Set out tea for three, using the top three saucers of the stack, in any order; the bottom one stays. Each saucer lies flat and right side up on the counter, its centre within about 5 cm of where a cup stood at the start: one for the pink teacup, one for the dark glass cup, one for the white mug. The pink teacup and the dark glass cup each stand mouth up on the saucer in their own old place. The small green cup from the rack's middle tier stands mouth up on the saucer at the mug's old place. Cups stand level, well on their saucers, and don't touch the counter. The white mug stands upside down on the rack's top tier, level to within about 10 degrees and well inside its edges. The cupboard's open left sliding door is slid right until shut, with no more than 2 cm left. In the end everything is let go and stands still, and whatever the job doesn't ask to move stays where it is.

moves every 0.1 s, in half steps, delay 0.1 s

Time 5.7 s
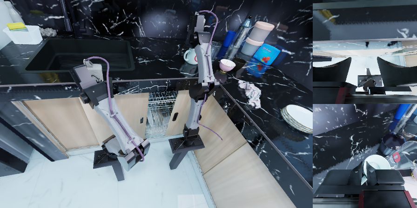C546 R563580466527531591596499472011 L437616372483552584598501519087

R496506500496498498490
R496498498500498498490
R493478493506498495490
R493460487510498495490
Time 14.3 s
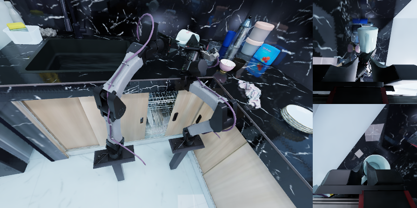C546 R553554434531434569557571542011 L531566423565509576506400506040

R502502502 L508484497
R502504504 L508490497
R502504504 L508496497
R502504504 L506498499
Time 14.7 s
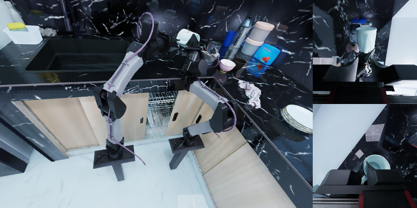C546 R553554433531434568557570543011 L531564423565507575505400505040

R500504504
R500502502
hold
R502502502
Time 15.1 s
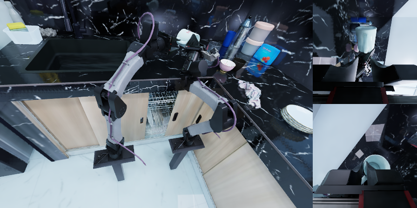C546 R553554433531434568557570543011 L532564423566507575505400505040

R502502502
R502502504
L499500506
L499498514500498498500
L505498532500496498500
L506500548500494496500
L502504540
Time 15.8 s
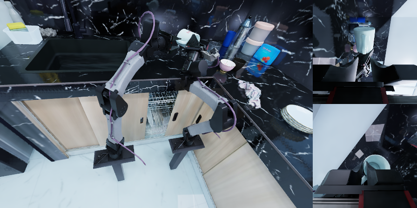C546 R553554433531434568557571543011 L533562425566505575503400504040

L504506540
L505496536
L505492534502494498500
L500502526
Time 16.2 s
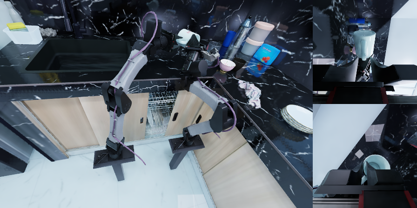C546 R553554433531434568556571543011 L536563430566505575502400504040

L500504524
L500504522
L502502524
L502506526
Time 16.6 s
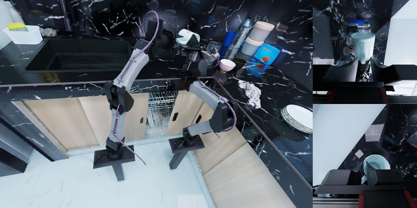C546 R553554433531434568557571543011 L537562433566504575502400504040

L500506522
L502508520
L502506518
L499504516
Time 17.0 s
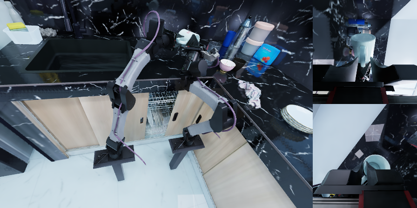C546 R553554433531434568557571542011 L538563435566504575502400504040

L499506512
L497506510
L497506508
L497506508500496502460
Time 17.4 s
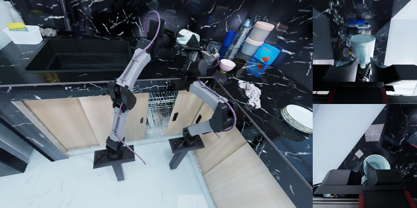C546 R553554433531434568557571542011 L539563436566504575502400504040

L497506508500496502460
L497504508500496500482
L497500508500496500487
L497500508500496500487
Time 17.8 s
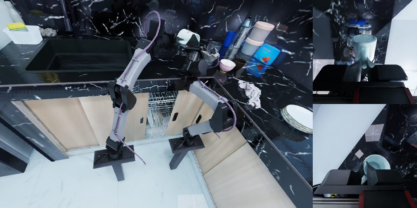C546 R553554433532434568556571543011 L539563436566506575503400505013

L497498506502496500487
L497498506
L497500506
L496500504
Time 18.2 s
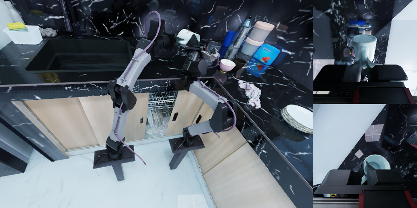C546 R554554433532434568556571542011 L539564436565506576503400505013

L496500504
L496500504
L496500502
hold
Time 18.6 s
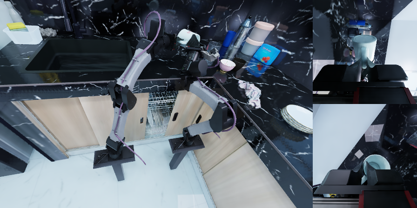C546 R554554433532434568556571542011 L539564436565505576502400505013

hold
hold
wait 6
R498498496500498500524
R498498498500498500524
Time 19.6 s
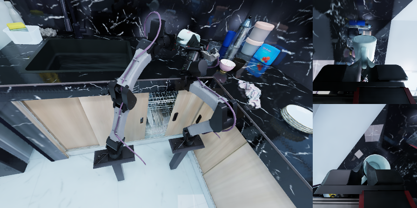C546 R554554434532434568557571542012 L539564437565505576502400505013

R500498496500498500519 L498496496
R506502499 L499486490
R506502499 L499486490
R506502499 L499486490
R506502499 L499486490
R517500486 L499486490
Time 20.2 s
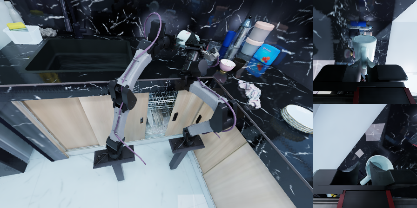C546 R553554433530433569557570543034 L539565438563507577503400506013

R526500476 L499486492
R540500460 L499486492
R550508455498504502500 L498490496
R544528478486510495500 L498494498
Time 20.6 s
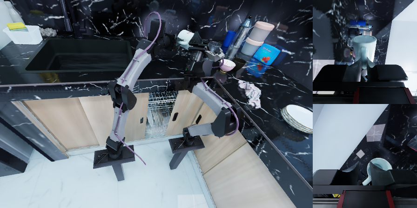C546 R557550426531432567555570545034 L539565437565507576503400506013

R529550511471514489500 L498490498
R525562532460518484500 L499494490506500501490
R526566542452524480500 L496496480511500505490
R535554531454526480500 L492508455517500514490
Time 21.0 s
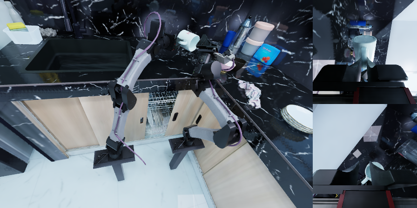C546 R564553422532439573560572535034 L539565437564506576504400505013

R546538520458528482500 L487512429526498522490
R553532513460528482500 L479502406537498529490
R553530511460528480500 L482494389543498532490
R549530513458524478500 L483498387543500534490
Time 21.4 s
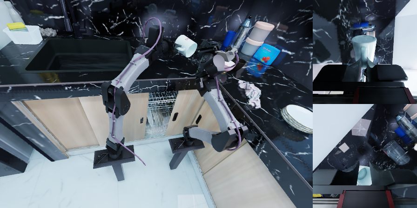C546 R570559423534454582570571510034 L536570430562505578515401494013

R546532516458522476500 L484508395544498536490
R530522515472514482500 L488514433529496527490
R526524520472512481500 L488526441527494528490
R529538527462512477500 L490534439529492529490
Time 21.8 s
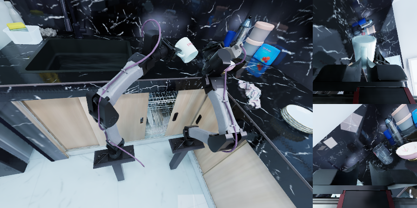C546 R577561422538465585575565493034 L534569415563499577528407475013

R525534530466510479500 L493534446523494526490
R525532530466508479500 L490526439526494526490
R529538529462508475500 L488526431533492527490
R525532528468506479500 L489526443526492524490
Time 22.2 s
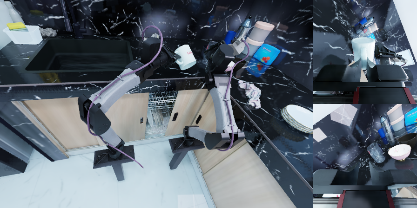C546 R581564422540477589580556479034 L533574406562496578541417463013

R525532528466504477500 L486530441526492526490
R531538527460504476500 L484538441529488527490
R529534527466504479500 L489542449523490526490
R529534527466502477500 L487550451525490528490
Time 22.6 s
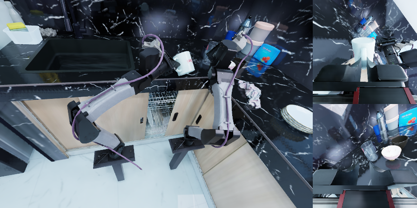C546 R586567422540487591584544469034 L531578395561492579551428453013

R531538527462502475500 L485556451529488529490
R530534525466502479500 L486558457523488528490
R530534525466500477500 L487564463523486530490
R534538523462500477500 L487572465525486530490
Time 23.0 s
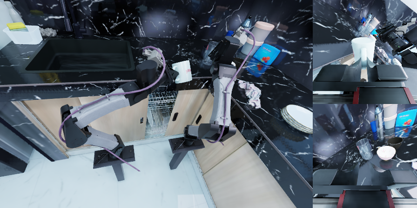C546 R589570423540497592587531463034 L530584386560487579560442445013

R532534523464500477500 L487576467523486530490
R532532523466498477500 L487586471521486532490
R534534523464498477500 L488590475521484530490
R536534521464498477500 L486598475521484532490
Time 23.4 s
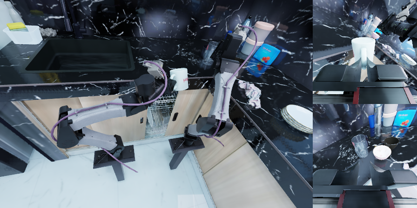C546 R593572423539508592590517460034 L528593380557483580568456442013

R538534521464496477500 L486606481519484534490
R538536519464494477500 L487610485519486534490
R538534519466494477500 L487610487519486534490
R530530519472494482500 L493586489513490529490
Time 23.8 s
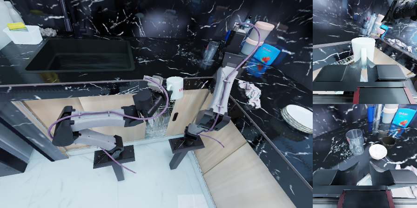C546 R597575424538520590592503461034 L526606377553480582577470443013

R530532519472496482500 L493586493513492529490
R531528513472496482500 L493590495513492527490
R537530513470496481500 L495608494515494531490
R534530517474496484500 L503598494509496531490
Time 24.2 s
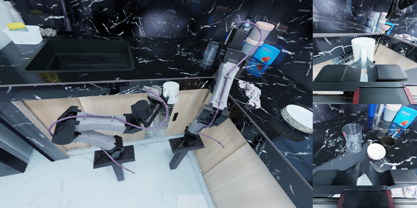C546 R600577425537527589593493464034 L523616377549477584582479447013

R528528518479496488500 L506594495507498531490
R523526514483498492500 L505580493508498525490
R523524512485500491500 L503578494508500523490
R523524512485500493500 L505580493507500528490
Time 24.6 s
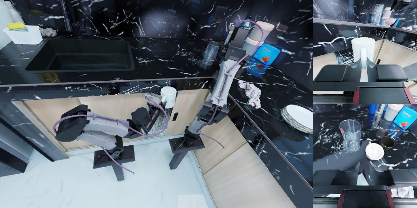C546 R602578425535531588594486467034 L522626377546476585586487450013

R523526512484502496500 L505572493504502526490
R523526514486502495500 L507558493504504522490
R521524514487502495500 L507552491504504518490
R521524512490504497500 L505548491504504518490
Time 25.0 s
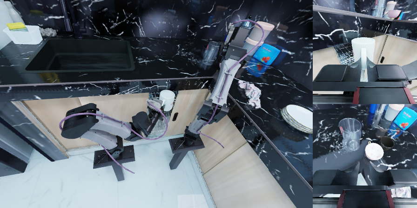C546 R602578425535532588594484469034 L521632378545477586587493452013

R519524512490504497500 L505552491504504518490
R519524512490504497500 L503550494502504518490
R519522512490504499500 L503552494502504518490
R515518507492504499500 L503544494502504518490
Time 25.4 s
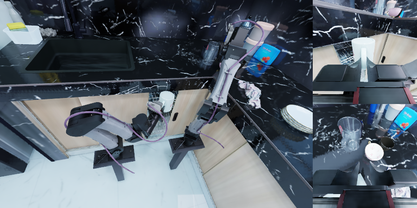C546 R603579426535534587594482469034 L521635378545476586588495453013

R510510501 L505538491501506516490
R504502498 L505532489501506514490
R502502496 L505530489501506512490
L505530491499506514490
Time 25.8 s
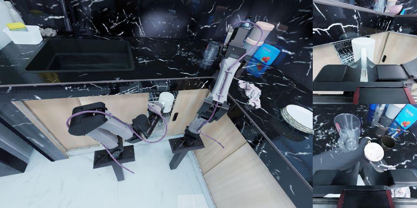C546 R604581427535536586593481470034 L521636378545476586588497453013

L505530491499506514490
L505524491501506510490
L505512493501506506490
L507506493500504504490
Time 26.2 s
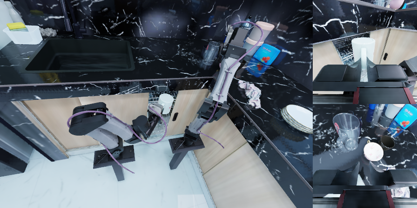C546 R605581427536536586593481469034 L521640378546479586588501453013

L506500495
L504498496
L500498498
L500498500
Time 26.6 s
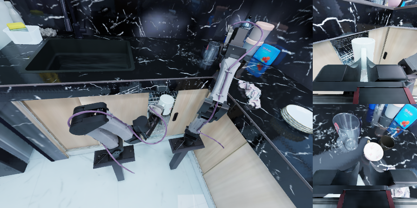C546 R605581427536536586593481469034 L522640377548479585587502451013

hold
hold
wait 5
L505498506500496498490
L511498509500494498490
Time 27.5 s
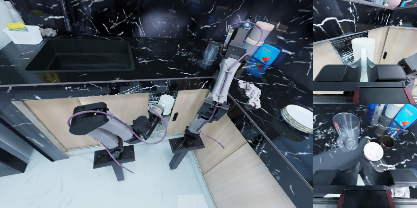C546 R605581427536536586593481469034 L522640377548479585587502451013

L522498516500488498490
L530492523500480498490
L531484527502480496490
L525486530502480498490
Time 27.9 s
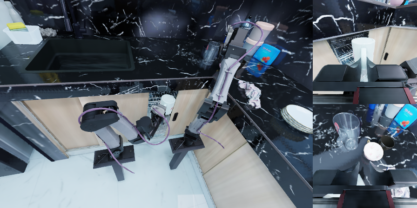C546 R605581427536536586593481469034 L524642379545479587589502454013

L509490533502484498490
L502492538502486498490
L496488541502488496490
L498484540504490496490
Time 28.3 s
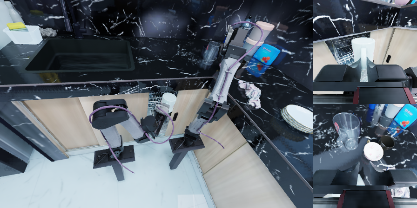C546 R605581427536536586593481469034 L527641383538478590592502462013

L500484540504494496490
L504486540
L507486530
L510488525504500496490
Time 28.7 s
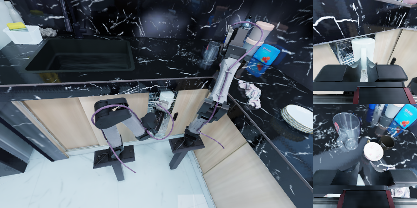C546 R605581427536536586593481469034 L524641389533477592594503467013

L512488523
L510490525
L508486525501498494490
L510486519501500494490
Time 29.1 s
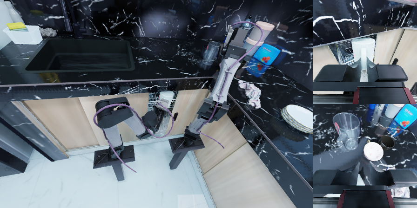C546 R605581427536536586593481469034 L524641391533477592594504467013

L510488519501500494490
L508490523501500494490
L508490521501500494490
L507488515501500494490
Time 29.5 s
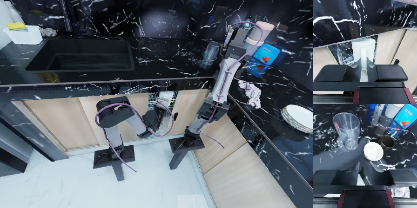C546 R605581427536536586593481469034 L524641393532477592595504468013

L509486509501502492490
L509486509501502492490
L509486509501500492490
L509488509501500492490
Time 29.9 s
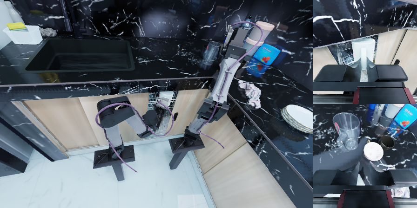C546 R605581427536536586593481469034 L525641394532477592595504468013

L507490507
L503494506
L500494502
L502494502
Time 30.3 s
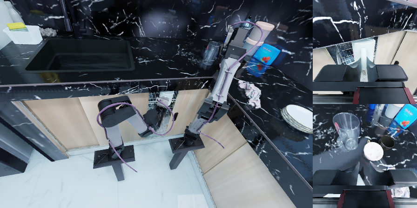C546 R605581427536536586593481469034 L525640395531476592595501468013

L502494500
L502496500
L500496500
L500496500
L500496500
L500496500
L500496500
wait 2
L499496508
L497498516502498500490
L497498530502494500490
L496498541502492500490
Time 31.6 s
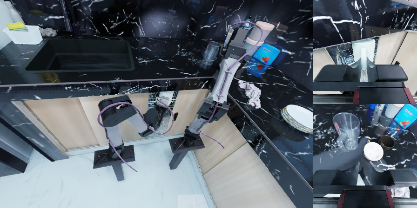C546 R605581427536536586593481469034 L525640397530476592595501469013

L494500547502492500490
L492500547502492500490
L492500547502494498490
L494502547502494498490
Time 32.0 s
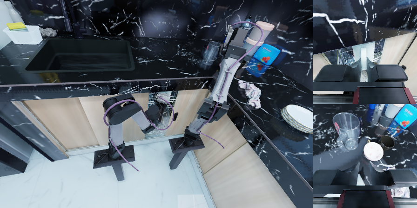C546 R605581427536536586593481469034 L524640405525475593597502475013

L496508543500494500490
L496514539498494500490
L495520533
L497526528496494500490
